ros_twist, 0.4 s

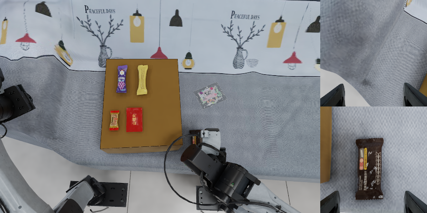R 155 -134 94, 51 1 -86, 3 -100 1, 67. L 232 396 290, 43 26 -87, 51 -86 -1, 60. Camera 52 8 806, 34 1 -94, 4 -100 0

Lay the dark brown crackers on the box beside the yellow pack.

right_twist: {linear: {x: 0.000, y: 0.002, z: -0.027}, angular: {x: 0.01, y: -0.02, z: -0.01}}
right_gripper: {position: 0.067}
left_twist: {linear: {x: 0.000, y: 0.000, z: 0.000}, angular: {x: 0.00, y: 0.00, z: 0.00}}
left_gripper: {position: 0.060}
